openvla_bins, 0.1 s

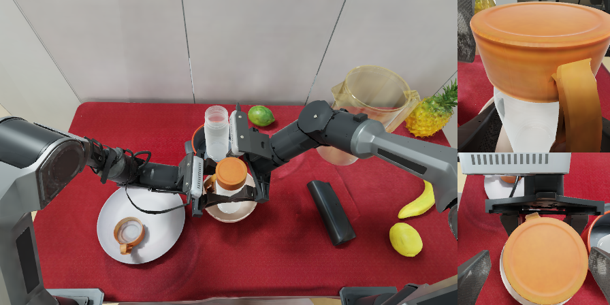R 10 51 588, -66 43 62, -6 -85 53, 99. L -2 80 644, 94 17 29, 2 84 -55, 62. Camera 702, 2 -53 -85

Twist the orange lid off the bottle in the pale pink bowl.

128 128 128 128 135 139 254 128 128 128 128 128 128 132
